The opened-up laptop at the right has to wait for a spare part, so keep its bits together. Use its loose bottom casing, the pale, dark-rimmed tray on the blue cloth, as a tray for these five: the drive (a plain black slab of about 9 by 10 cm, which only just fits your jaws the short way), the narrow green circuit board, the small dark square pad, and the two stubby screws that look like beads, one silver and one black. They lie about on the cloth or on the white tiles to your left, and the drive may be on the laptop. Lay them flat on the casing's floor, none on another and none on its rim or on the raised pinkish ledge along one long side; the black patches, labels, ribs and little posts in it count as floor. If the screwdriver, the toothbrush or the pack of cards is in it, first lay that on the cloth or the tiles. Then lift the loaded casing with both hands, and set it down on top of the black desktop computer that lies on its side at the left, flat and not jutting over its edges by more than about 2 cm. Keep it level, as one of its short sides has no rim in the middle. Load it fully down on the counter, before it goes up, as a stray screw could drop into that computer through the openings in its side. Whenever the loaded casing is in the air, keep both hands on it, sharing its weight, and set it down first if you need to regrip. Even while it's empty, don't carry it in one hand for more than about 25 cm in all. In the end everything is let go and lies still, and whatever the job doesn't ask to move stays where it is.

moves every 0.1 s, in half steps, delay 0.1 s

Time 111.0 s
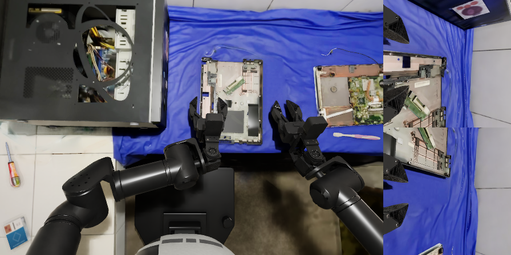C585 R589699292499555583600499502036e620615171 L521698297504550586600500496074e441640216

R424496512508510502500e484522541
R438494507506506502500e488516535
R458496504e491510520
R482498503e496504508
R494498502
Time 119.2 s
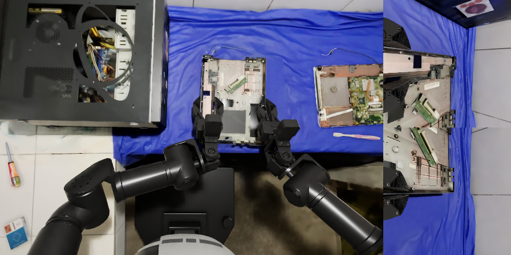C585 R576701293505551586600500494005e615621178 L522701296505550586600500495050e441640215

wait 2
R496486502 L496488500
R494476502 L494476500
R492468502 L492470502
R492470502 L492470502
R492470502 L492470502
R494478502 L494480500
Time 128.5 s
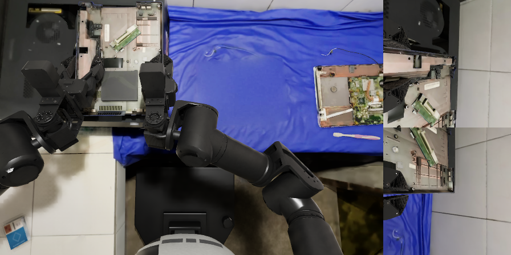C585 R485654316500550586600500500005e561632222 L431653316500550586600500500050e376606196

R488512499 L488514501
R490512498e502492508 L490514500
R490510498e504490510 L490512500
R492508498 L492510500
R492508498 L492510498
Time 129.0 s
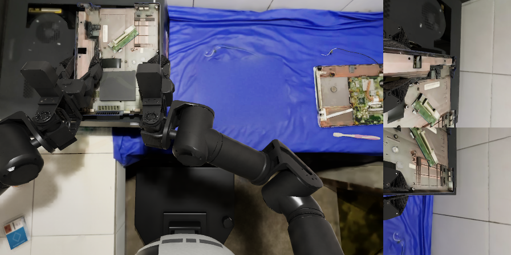C585 R483656317500550586600500499005e560632223 L429656317500550586600500500050e376606196

R492508498 L492510498
R492508498 L492510500
R492508498 L492510500
R492510498e504492510 L492510500
R492510498e506490510 L492512498
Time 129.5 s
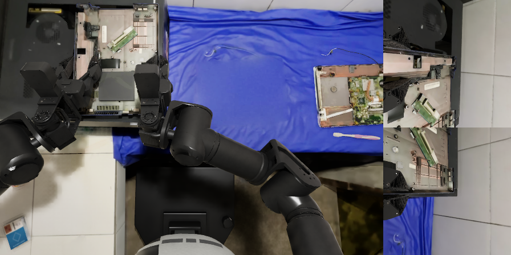C585 R482657317500550586600500499005e559631223 L428657317500550586600500500050e376606195

R494508498 L494510498
R494508498 L494510498
R492508498500498500495 L494510500
R492508498 L492510500
R494506498 L494510498
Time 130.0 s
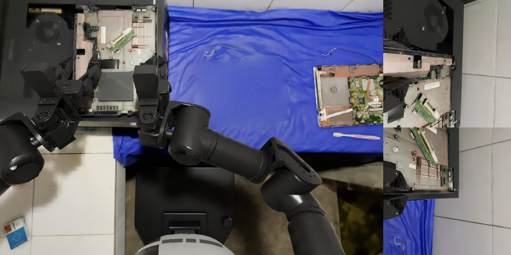C585 R481659317500550587600500500005e559630225 L427659317500550587600500501050e376606195

R496506496 L496508498
R498504496e504494508 L498506498
R498504496e504494508 L498504498
L498504498
L498504498
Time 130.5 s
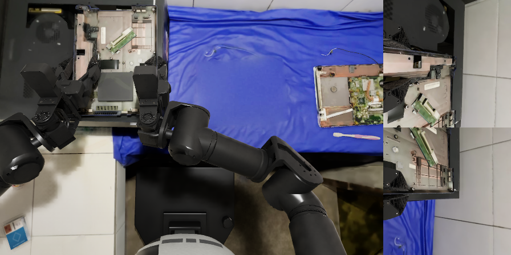C585 R481659317500550587600501500006e559630225 L426659317500550587600500501050e376606195

L498504498
L498504498
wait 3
R498500500500498500521 L498502500500498500522
R498500500500498500521 L498502500500498500522
R500498500500500500518 L502502498500500500520
R502498502500500500508 L510502496498502498509
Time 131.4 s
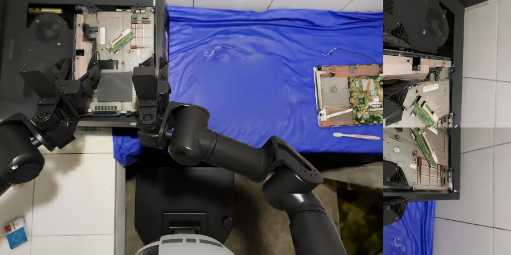C585 R480660317499550586600500501021e559630225 L425659318498550587600501503066e376606195

L512502495
L512502495
L512502495
L512502495
R502488502 L512490495
R500476502 L512478495
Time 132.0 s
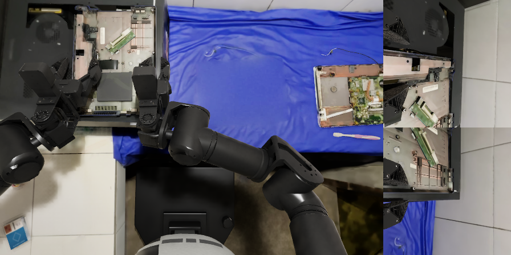C585 R480659317499550586600500501025e560629226 L424659318497550586600500503071e375606195

R500466502 L512470497
R500466502 L514470497
R500474502 L514478495
R510480498 L508484494
R520484493 L503490488
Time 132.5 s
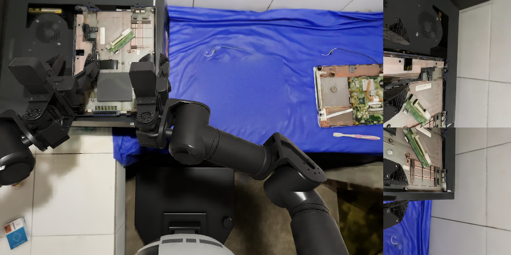C585 R481653317499550586600500501025e560628227 L424653318497550587600500503071e374603195

R526482493e526490507 L501488486
R526484493e528488507 L503488486
R524482493 L501488486
R522484491 L503492486
R516488493 L505494488
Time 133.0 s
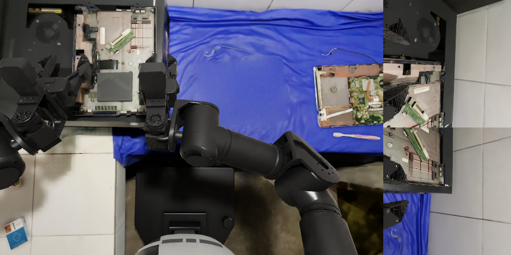C585 R486649315499550586600500501025e566626228 L421649316497550587600500503071e372598193

R518492495 L506498490
R520496495 L506498490
R522498495 L506500490
R518500495 L506502490
R516500495 L506502490
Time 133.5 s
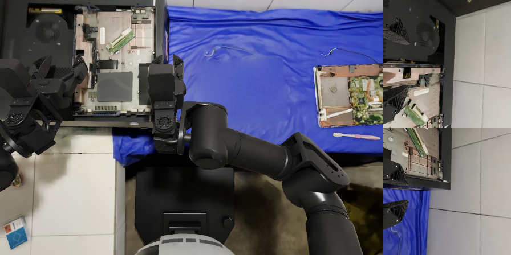C585 R491647313499550587600500501025e571626227 L419647315497550587600501503071e370594192

R516500495 L507502490
R514500495 L509502490
R512500497 L510502492
R512500497 L510504492
R512500497 L510502492
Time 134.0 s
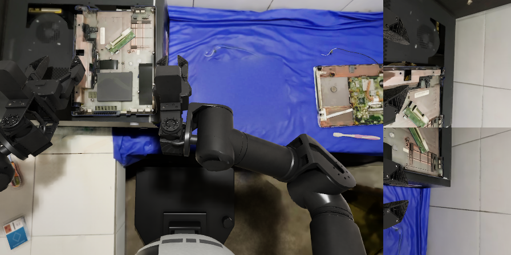C585 R493647313499550587600500501025e574626226 L418647314497550587600501503071e370592191

R510502496 L510504492
R510502496 L510502492
R510502498 L510504492
R510500498 L510504492
R508500498 L510504492
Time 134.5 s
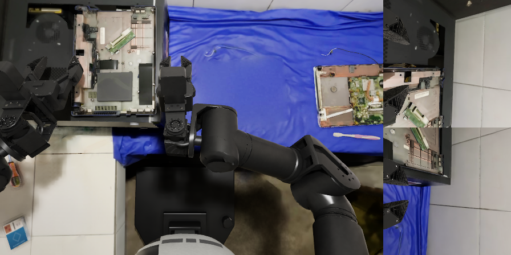C585 R496646312499550587600500501025e576626226 L417646313497550587600501503071e369590191

R508502498 L510504494
R510502498e500510490 L512502493
R510502498e499510488 L510502492
R508500498 L510502492
R506500498 L510504492
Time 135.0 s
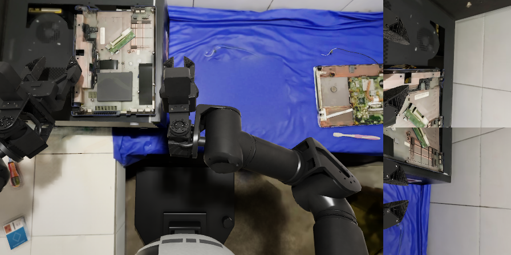C585 R498646311499550587600500501025e577627224 L416646313497550587600501503071e369588190

R506500498 L512506493
L514506493
L514506493
L514506493
L514506493
L514506495
L514506495
